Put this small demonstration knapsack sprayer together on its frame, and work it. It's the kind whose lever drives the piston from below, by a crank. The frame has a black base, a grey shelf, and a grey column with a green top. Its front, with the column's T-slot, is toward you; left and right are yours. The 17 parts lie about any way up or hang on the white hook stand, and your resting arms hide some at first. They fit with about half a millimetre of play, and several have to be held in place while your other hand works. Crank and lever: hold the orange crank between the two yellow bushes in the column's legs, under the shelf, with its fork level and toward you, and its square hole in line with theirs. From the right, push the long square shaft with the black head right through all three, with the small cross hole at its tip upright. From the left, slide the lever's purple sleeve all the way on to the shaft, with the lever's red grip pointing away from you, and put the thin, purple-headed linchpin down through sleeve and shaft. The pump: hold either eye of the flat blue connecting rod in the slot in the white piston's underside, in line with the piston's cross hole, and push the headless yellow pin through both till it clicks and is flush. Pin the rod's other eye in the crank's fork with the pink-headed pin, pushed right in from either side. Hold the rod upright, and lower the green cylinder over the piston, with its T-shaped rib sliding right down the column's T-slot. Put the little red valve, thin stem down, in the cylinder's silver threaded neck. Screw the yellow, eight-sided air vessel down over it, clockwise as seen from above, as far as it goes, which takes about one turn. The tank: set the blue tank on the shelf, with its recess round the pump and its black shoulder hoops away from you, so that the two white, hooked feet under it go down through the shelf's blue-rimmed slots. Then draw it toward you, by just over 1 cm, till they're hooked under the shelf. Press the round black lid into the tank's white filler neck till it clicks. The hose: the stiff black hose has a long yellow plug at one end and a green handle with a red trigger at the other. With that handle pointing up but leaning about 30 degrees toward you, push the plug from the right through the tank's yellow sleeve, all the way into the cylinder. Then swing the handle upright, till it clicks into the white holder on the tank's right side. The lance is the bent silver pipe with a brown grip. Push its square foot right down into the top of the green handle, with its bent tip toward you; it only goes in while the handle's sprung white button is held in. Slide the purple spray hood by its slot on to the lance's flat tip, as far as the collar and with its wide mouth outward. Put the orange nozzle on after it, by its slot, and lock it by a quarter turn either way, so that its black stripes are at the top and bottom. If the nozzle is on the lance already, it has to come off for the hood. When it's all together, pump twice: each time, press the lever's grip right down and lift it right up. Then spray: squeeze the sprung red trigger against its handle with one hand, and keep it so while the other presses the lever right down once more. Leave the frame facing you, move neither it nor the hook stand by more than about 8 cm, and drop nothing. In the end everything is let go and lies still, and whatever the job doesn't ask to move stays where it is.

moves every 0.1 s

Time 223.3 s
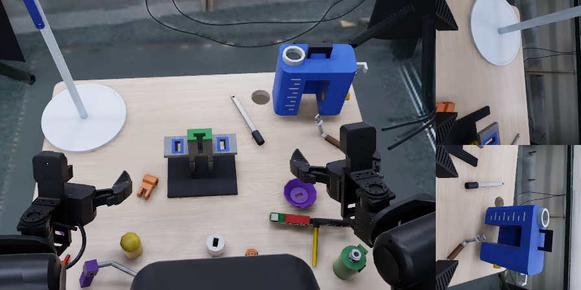C557 R554692372484556581598499520108e580688253 L440700362511559580599498487108e431693240

R494505503501492501460 L502500499502507507460
R488509507502485502460 L504500498504515513460
R483524513501488500460 L505503496504518516460
R473532519500493499460 L505504495503518516460
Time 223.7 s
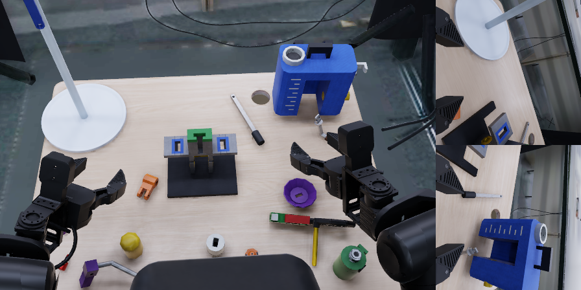C557 R548696377471553580594500534068e588685252 L441699362517557581594516469068e417689237

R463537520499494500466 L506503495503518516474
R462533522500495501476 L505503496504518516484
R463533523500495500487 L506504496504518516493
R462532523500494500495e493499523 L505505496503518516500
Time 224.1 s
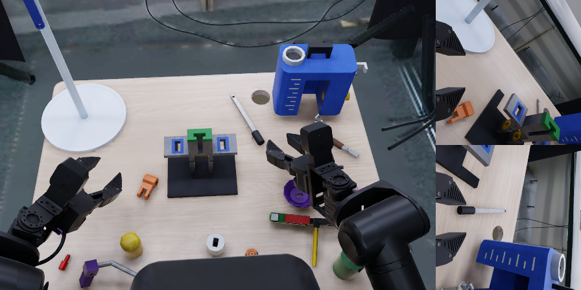C557 R534710386465552578591500540040e585685258 L443698361524557579576539448047e400680236

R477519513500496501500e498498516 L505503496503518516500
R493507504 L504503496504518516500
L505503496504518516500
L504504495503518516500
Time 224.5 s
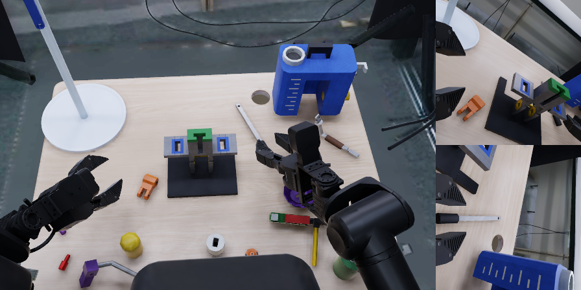C557 R530713388463552577591501543039e585685261 L445699360531559575550557435047e387668238

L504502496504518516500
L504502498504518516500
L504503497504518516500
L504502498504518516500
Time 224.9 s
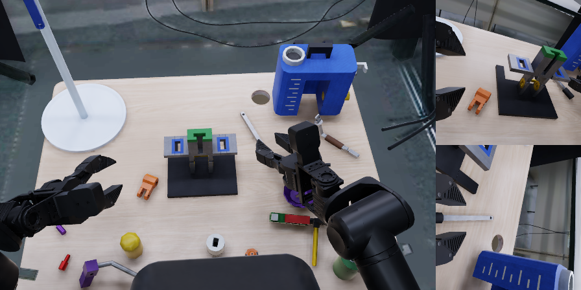C557 R530713388463552577590501543039e585685261 L447699359536562570517569430047e379657243

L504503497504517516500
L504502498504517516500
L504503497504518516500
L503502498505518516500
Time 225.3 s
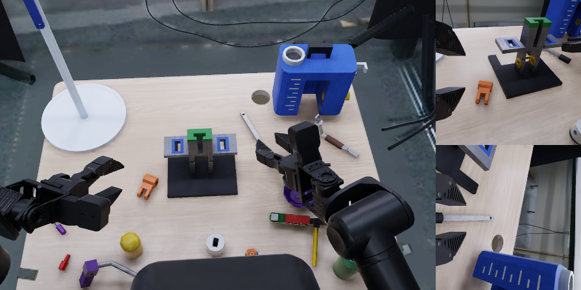C557 R530713388463552577590501543039e585685261 L449700358538566564482573434047e376651248

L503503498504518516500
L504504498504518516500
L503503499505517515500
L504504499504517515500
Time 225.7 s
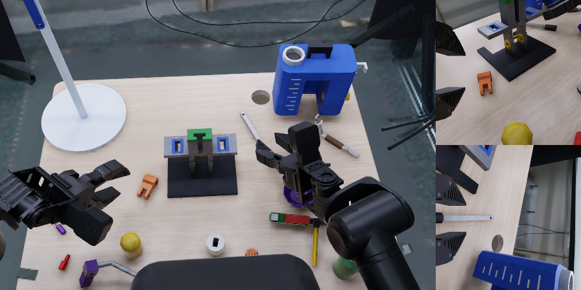C557 R530713388463552577590501543039e585685261 L451701357539571559454570446047e375649252

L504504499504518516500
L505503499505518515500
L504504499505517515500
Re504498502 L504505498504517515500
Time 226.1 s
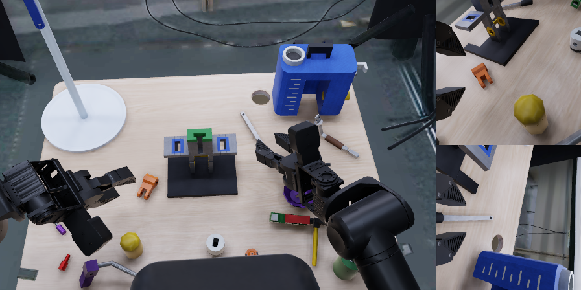C557 R530713388463552577590501543039e585685261 L453704355536577553425557468047e377650259

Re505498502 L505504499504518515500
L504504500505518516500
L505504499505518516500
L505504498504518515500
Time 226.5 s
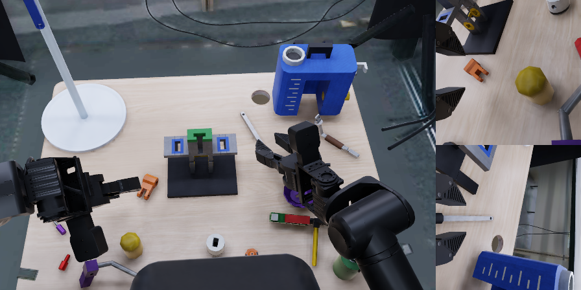C557 R530713388463552577590501543039e586684262 L454706354531581549408539493047e380652266

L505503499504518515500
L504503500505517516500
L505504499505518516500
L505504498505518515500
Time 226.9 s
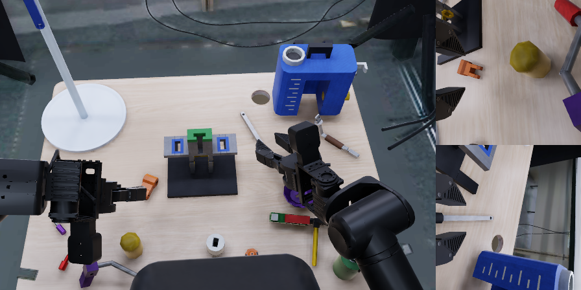C557 R530713388463552577590501543039e586684262 L456708353524585547403517519047e384652274

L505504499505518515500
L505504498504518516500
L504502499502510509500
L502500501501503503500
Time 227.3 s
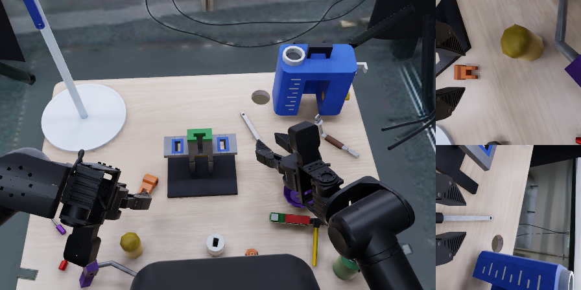C557 R530713388463552577590501543039e586684262 L457710352520586547407501537047e388652280

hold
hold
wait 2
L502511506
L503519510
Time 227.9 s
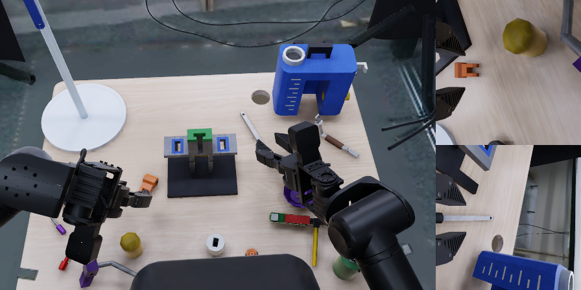C557 R530713388463552577590501543039e586684262 L457712355519586548407499538047e389653281

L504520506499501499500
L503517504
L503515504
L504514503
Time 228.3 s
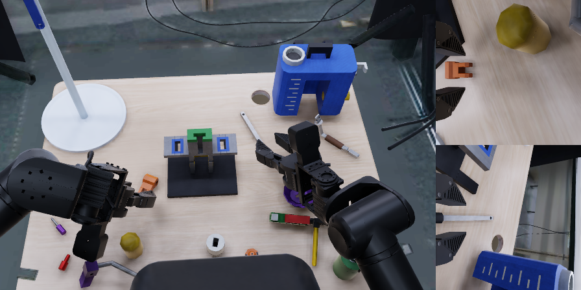C557 R530713388463552577590501543039e586684262 L459718357519586548408500538047e391656281

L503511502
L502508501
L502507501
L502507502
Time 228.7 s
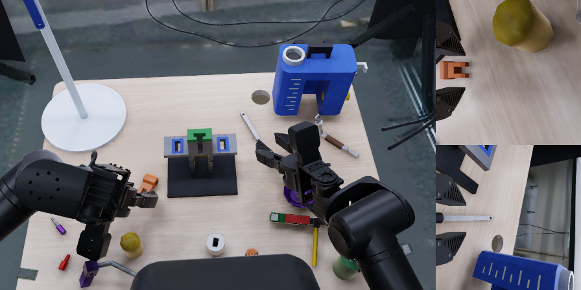C557 R530713388463552577590501543039e586684262 L459721359519586548408500538047e392657282

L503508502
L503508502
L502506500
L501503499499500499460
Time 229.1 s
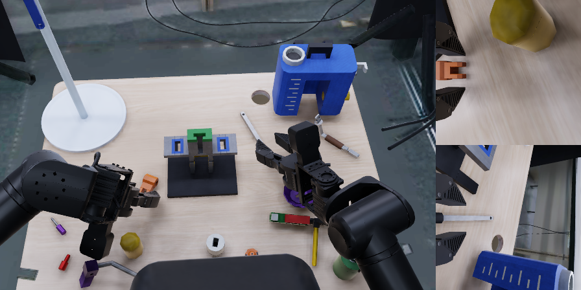C557 R530713388463552577590501543039e586684262 L460723360520586547408500538042e393658282

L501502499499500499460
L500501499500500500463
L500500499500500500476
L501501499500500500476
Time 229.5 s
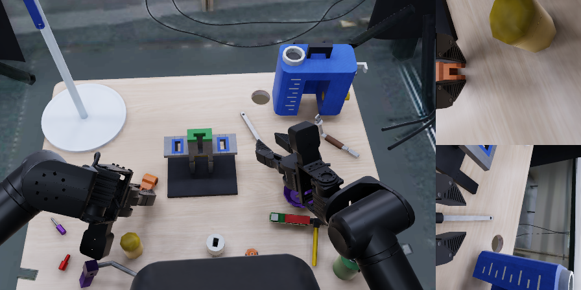C557 R530713388463552577590501543039e586684262 L460723360520586547408500538025e393657283

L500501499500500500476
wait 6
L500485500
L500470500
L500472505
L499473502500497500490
